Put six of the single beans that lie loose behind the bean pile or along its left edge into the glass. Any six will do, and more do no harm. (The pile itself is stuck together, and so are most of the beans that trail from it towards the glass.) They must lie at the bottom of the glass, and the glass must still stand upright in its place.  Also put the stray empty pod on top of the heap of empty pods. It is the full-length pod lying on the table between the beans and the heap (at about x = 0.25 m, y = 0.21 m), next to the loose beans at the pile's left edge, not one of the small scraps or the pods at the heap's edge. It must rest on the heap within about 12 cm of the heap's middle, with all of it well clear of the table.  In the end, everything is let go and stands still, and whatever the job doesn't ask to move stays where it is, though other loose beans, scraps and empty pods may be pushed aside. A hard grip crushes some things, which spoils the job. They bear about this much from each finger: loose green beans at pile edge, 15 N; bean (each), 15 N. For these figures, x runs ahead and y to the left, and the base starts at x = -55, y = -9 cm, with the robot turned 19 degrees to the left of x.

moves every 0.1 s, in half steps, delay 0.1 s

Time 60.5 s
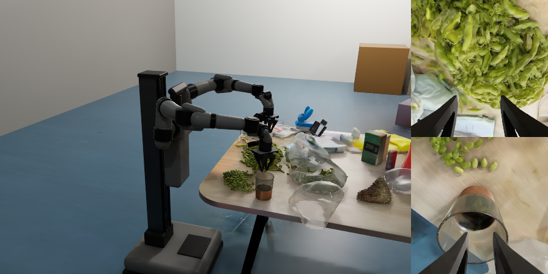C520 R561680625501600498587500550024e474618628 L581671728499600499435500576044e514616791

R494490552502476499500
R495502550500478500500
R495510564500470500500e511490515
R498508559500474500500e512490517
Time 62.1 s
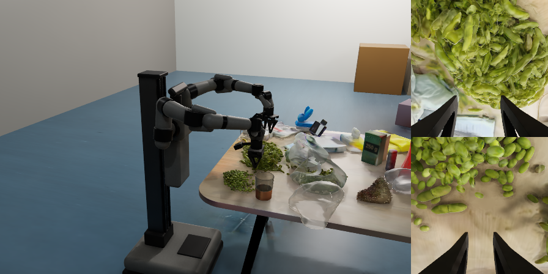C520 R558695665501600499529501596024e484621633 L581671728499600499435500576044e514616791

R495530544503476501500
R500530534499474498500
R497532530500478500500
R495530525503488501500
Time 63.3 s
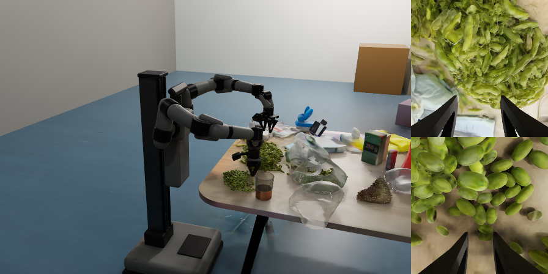C520 R556710673500600500508500600024e490631634 L581671728499600499435500576044e514616791

R502504506
R502502506
R502502506
R502502506
R502502506
R502502506
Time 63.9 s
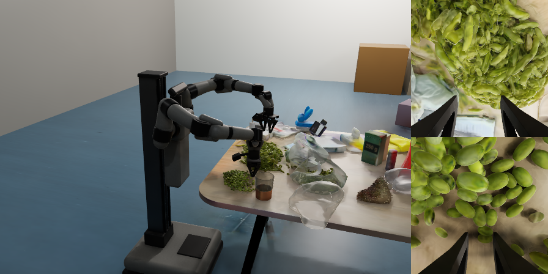C520 R556711673500600500508500600024e490632634 L581671728499600499435500576044e514616791

R502502506
R502502506
R503502510
R502502514
R502502512500500500486
R501500508500500500486
R499500504500500500493
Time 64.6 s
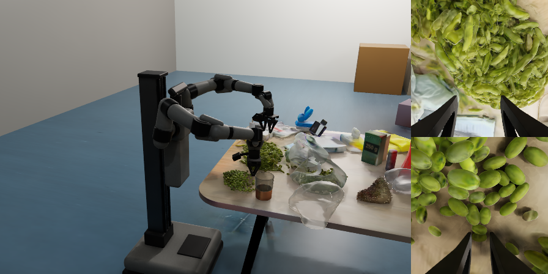C520 R557711675501600500508500600015e491632634 L581671728499600499435500576044e514616791

hold
hold
hold
R501474502
R500450500
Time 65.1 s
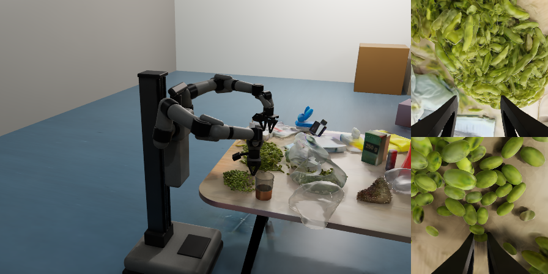C520 R557710675501600501508499600012e490631634 L581671728499600499435500576044e514616791

R504412486499516498500
R505388471499532498500
R511384442497540497500
R510394427495540497500
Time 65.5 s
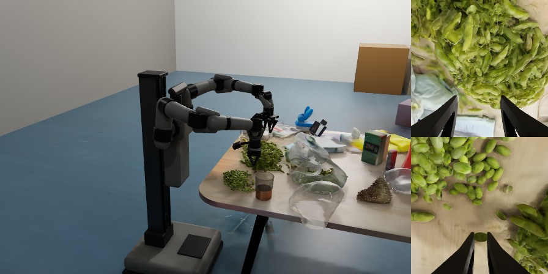C520 R557693674501600502521498598012e486623635 L581671728499600499435500576044e514616791

R506442446496526499500
R502482474497510499500
R497502497
hold
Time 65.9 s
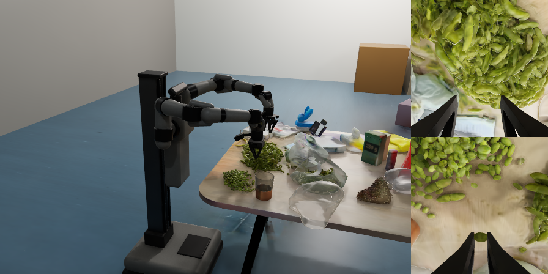C520 R558683665502600500535499594012e481616635 L581671728499600499435500576044e514616791

hold
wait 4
R501490479500516500500
R504480455500532500500
R505472431500538500500
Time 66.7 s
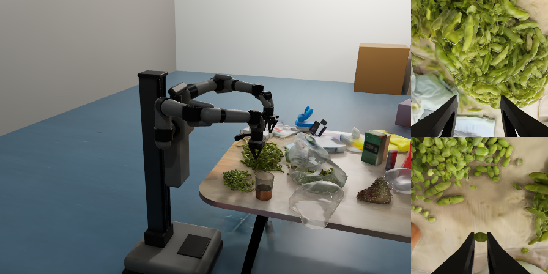C520 R558683664501600501542499591012e480616635 L581671728499600499435500576044e514616791

R507470424499538498500
R505482444497526499500
R504486446498524501500
R506486435500530500500
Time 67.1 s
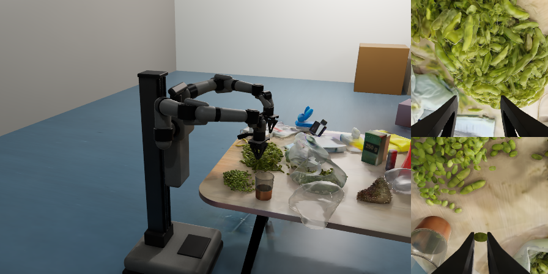C520 R559678652501600500561499580012e476614633 L581671728499600499435500576044e514616791

R506490448500524500500
R504492442500526500500
R504496436500532500500e492494502
R504496448497524499500e496492506
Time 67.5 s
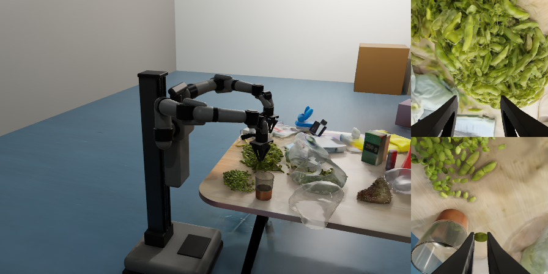C520 R560677642501600500575499567012e474614632 L581671728499600499435500576044e514616791

R506500446497524499500
R511500442501530497500
R507500451501524497500
R504516453500524500500
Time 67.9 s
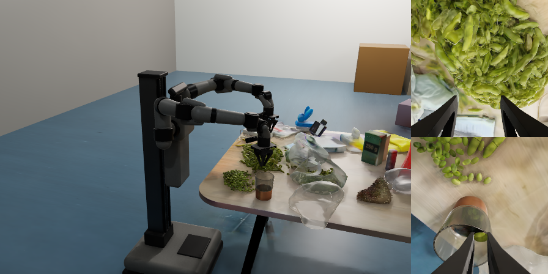C520 R560678630501600499586500551012e474614632 L581671728499600499435500576044e514616791

R505530444500532500500
R507524456502524499500
R502534474500520500500
R502542480499522498500
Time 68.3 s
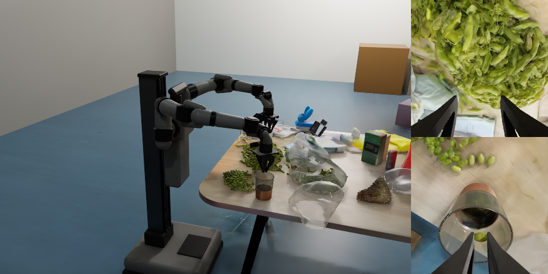C520 R562681621501600499594499535012e474616631 L581671728499600499435500576044e514616791

R500546481500518500500
R500538494501508502500
R501530497
R501526497
